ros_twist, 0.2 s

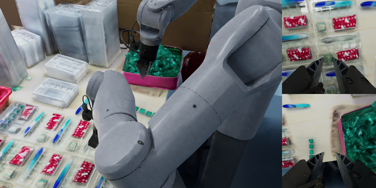R 365 -114 107, 9 1 -100, 6 -100 -1, 30. L 347 209 36, 17 1 -99, 8 -100 0, 25. Camera -28 677 759, 35 -68 -65, -88 -47 2

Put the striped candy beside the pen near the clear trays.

right_twist: {linear: {x: 0.000, y: 0.000, z: 0.000}, angular: {x: 0.00, y: 0.00, z: 0.00}}
right_gripper: {position: 0.031}
left_twist: {linear: {x: 0.092, y: -0.101, z: 0.034}, angular: {x: 0.01, y: -0.02, z: 0.00}}
left_gripper: {position: 0.016}
